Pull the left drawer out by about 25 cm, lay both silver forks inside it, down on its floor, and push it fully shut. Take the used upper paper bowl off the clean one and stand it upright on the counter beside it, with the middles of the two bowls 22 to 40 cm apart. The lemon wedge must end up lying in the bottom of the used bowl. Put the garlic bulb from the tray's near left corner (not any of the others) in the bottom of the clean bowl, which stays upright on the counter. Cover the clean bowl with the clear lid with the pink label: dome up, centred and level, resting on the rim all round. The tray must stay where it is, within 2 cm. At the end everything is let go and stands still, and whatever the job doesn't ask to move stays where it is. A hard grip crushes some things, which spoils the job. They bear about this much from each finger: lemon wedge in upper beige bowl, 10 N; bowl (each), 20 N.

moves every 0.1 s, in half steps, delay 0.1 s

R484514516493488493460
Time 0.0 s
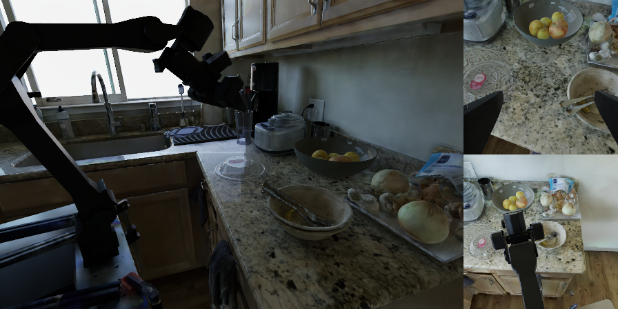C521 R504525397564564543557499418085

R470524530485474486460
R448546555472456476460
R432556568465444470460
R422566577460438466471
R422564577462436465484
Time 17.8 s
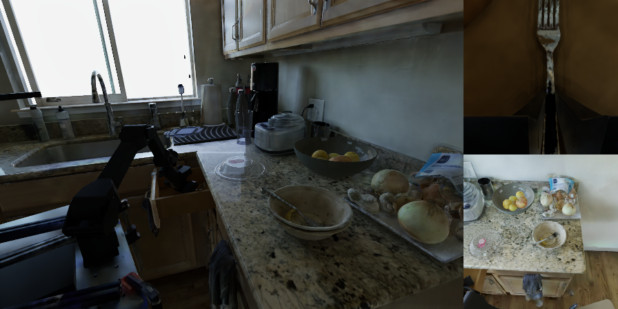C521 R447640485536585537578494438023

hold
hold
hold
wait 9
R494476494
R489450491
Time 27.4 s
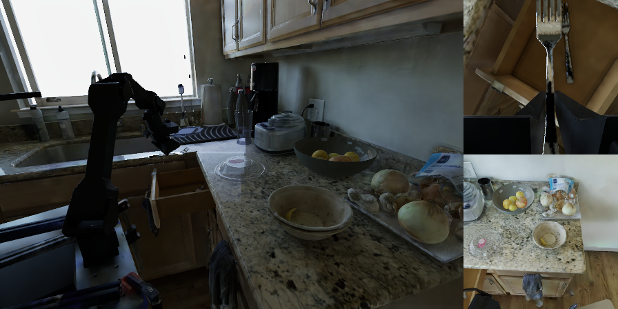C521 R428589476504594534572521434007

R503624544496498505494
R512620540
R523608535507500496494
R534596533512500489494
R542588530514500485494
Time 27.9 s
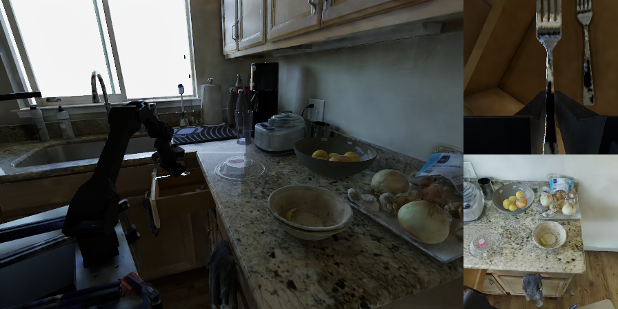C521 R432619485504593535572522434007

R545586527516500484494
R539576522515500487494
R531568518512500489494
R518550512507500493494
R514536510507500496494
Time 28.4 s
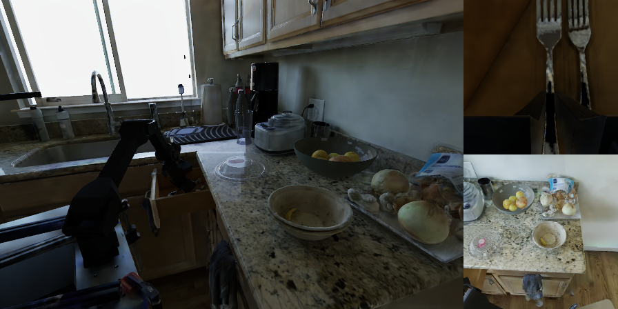C521 R440636489513588545574521436007

R506520506503500498514
R502506503502500499514
R500500500500500500513
hold
hold
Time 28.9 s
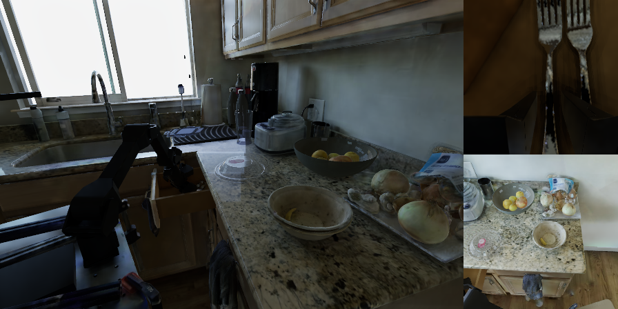C521 R441639490514587547575521437018

hold
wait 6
R493478493
R483454485
R468430474497488492500
R458420466494474485500
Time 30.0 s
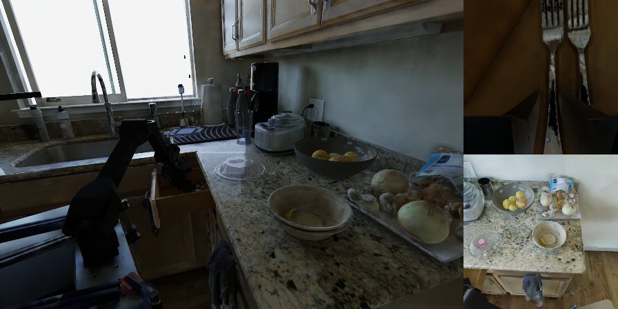C521 R438631487515587547576521438018

R451426463489448466482
R448436465488426453482
R450448469484418448493
R455456470485420450500
R449462471484418448500
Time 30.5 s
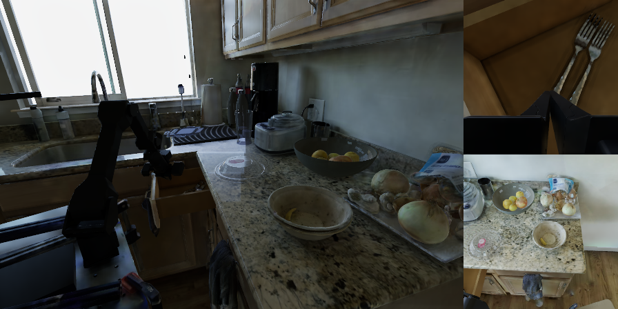C521 R427616480517587547598488486000

R442466471485414445500
R436474476484412444500
R434484477484410444500
R434494482486414447500
R434502484485420450500
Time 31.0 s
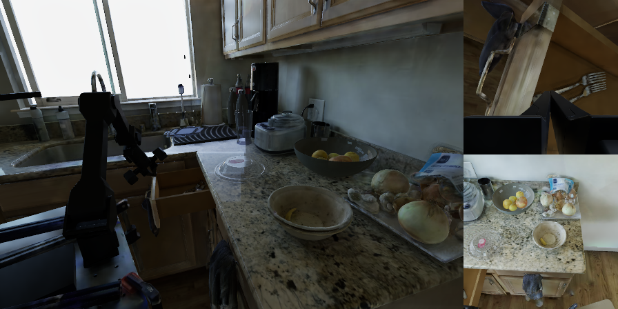C521 R410609474519585550559450563000

R432510488487418448500
R428518486485414445500
R439550488486418447500
R452576494486424451500
R480592499491446465500
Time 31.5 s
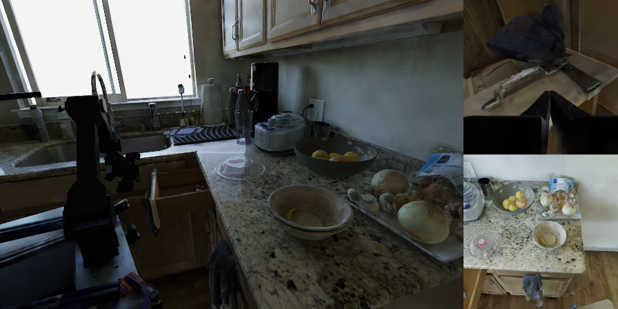C521 R395618471517583553481450584000

R496596501494464477500
R503578501497478488500
R504562502496484491500
R501530502498492494500
R501508502
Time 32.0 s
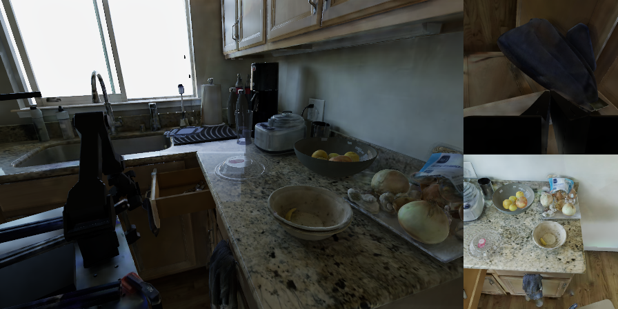C521 R395635471516583553457457580000

hold
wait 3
R509502503
R521502505
R526504507
R526504507
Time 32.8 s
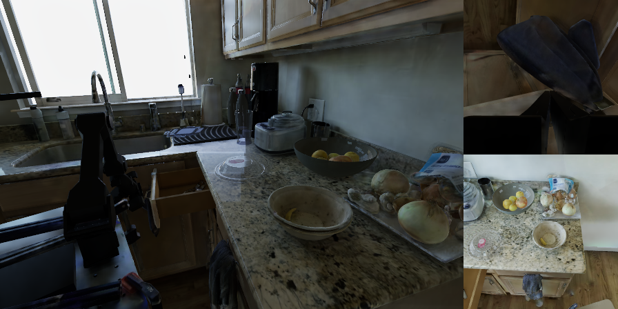C521 R397635472517583554457457580000

R536502510
R547500512501502497500
R571500520502504496500
R586498524502504496500
R597498526501504494500
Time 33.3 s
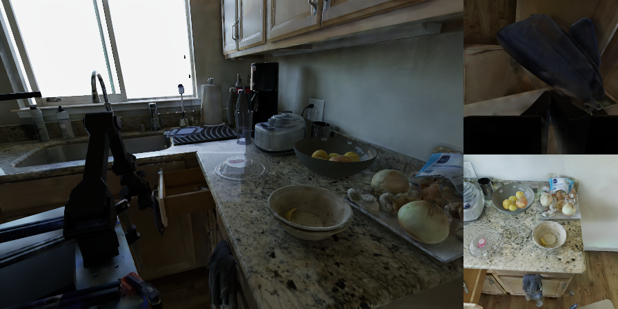C521 R407635475517582554457457579000

R598498528501504494500
R600500527501504494500
R597498529
R597498526502504496500
R598496528502504496500
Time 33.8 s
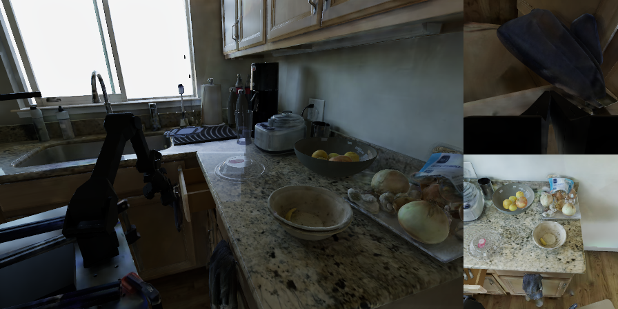C521 R430635482520581554457457580000

R596498527501504494500
R596500527501502494500
R581496523
R566498518501502497500
R551498514
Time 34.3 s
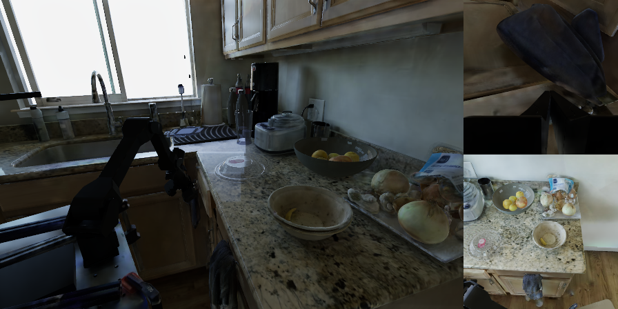C521 R453635488524580555458458580000

R541500511502502499500
R533498509
R528500505
R522500504
R521498505
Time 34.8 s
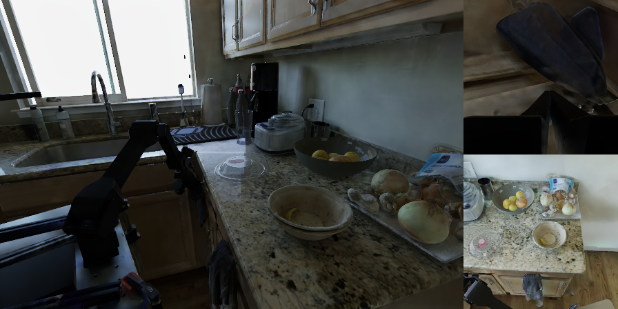C521 R459635490525580555458457580000

R511498502
R508498502
R507500500
R508498502
R508498502
R510498500
R508498502
R508496502
R507498500
R508496502
R509498499
R488484486
R467468476
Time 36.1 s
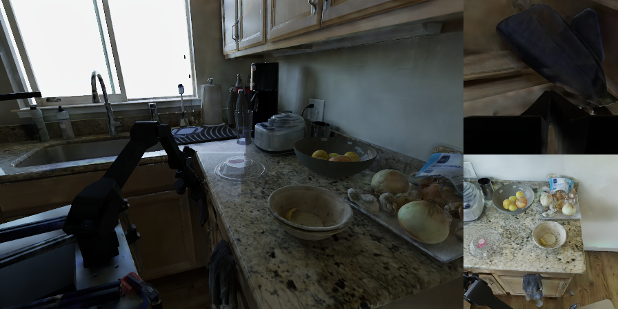C521 R460635490524580555458458580000

R458436463501508504500
R458408459502512511500
R478386457505520518500
R500374457507528522500
R505366458507530524500
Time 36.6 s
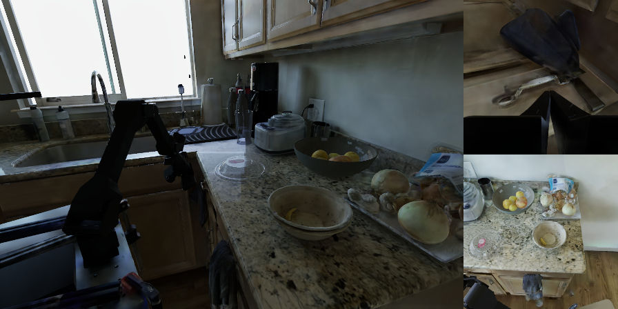C521 R455610481525580554474452584000

R506366459507530524500
R524372460510534525500
R543380456511538527500
R585418462513540523500
R619456468514542517500
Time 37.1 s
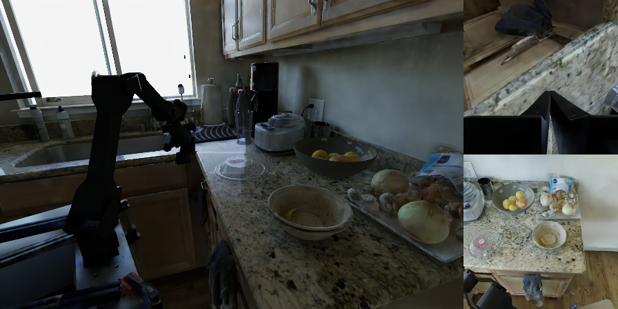C521 R464580472526580554512442581000

R636492473512540511500
R639508476513538508500
R635512481513536508500
R632514481513534508500
R596510486509526506500
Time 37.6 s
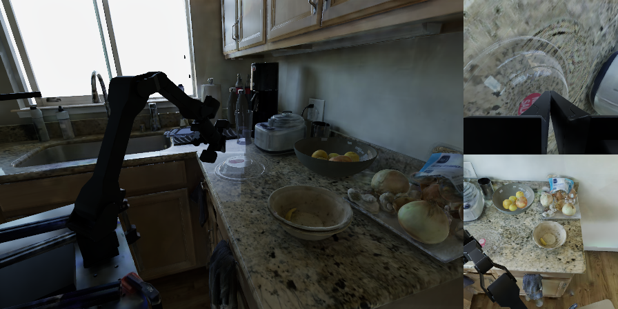C521 R496580467537577552538437567000

R568506490507518503500
R528504498502508503500
R511504498
hold
R495502503
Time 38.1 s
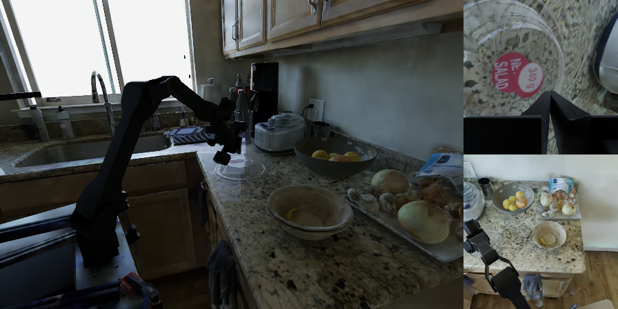C521 R508582465541576550547435560000

R498502501
hold
hold
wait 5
R497518499
R496538501
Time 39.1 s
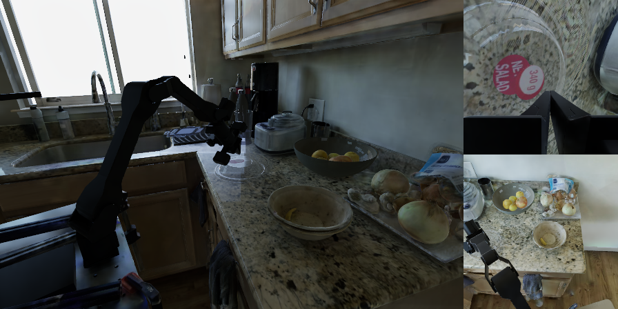C521 R508583465540576550547435560000

R496542501
R497538499
R492522503500498500500
R486514505
R464510507498492501500
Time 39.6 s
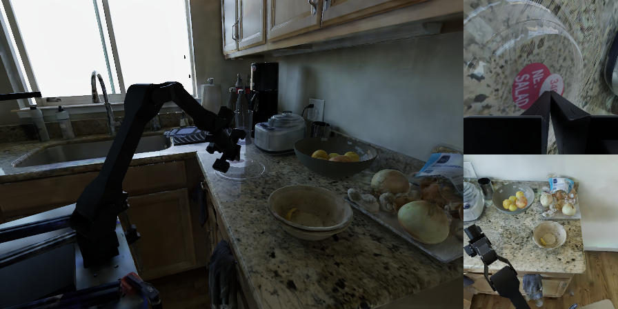C521 R506589465541576551547435560000

R443510509498488501500
R430510514498486501500
R425508514498486501500
R425508514498484501500
R427508513498484501500
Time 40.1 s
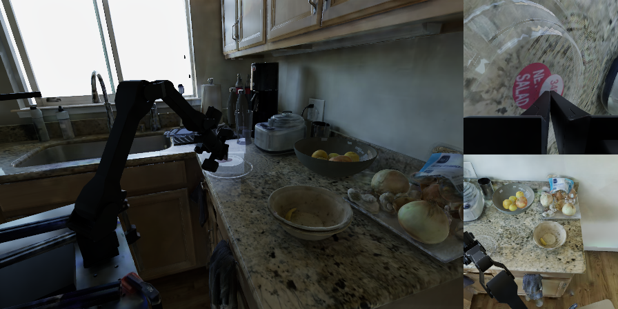C521 R493589469536575555541434564000

R441508509498488501500
R452506508498492501500
R475508502
R490506500
R498506497
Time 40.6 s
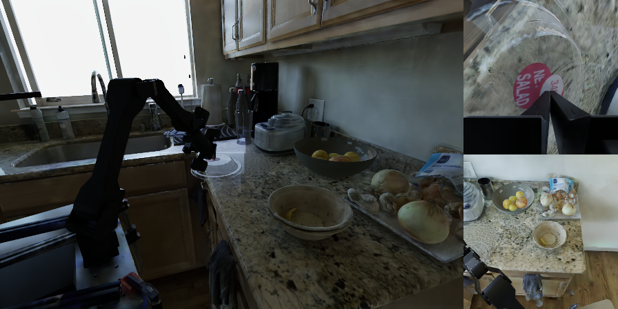C521 R481589471531575558535434567000

R501506497
R499508496
R498508497
R499504498
R501506497
R499504498
R498506497
R501506497
R499506498
R497484495
R496460493
R489430469498500501516
R483406449502500499516
R498424415501510497515
